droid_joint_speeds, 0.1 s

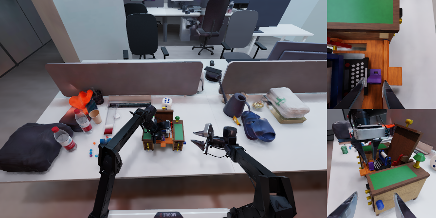R joints -2 87 49 8 -64 -29, 372 -158 191, 39 89 -22, 92 -40 0, 48. L joints -25 129 125 -71 27 64, 414 26 129, -2 -52 -85, -100 3 0, 27. Camera -57 29 865, 69 -2 -72, -2 -100 1

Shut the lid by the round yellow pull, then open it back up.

[0.57, -0.21, 0.38, -0.48, 1.07, 0.40, 0.44, 0.16, -0.64, -0.88, 0.69, 0.18, -0.37, 0.69]
